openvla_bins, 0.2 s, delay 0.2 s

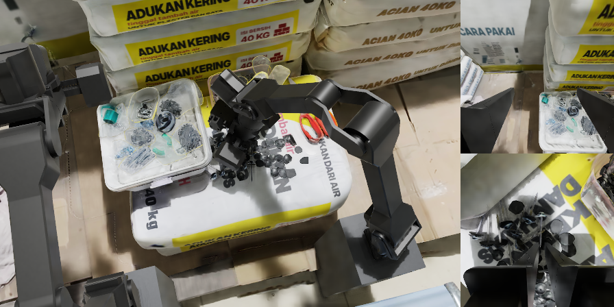R 19 -28 1079, -19 33 93, 46 -80 38, 8. L -292 -122 743, -20 -49 85, 97 -23 9, 86. Camera 1025, 0 -36 -93

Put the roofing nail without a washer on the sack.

128 129 130 128 128 128 23 128 128 128 128 128 128 255
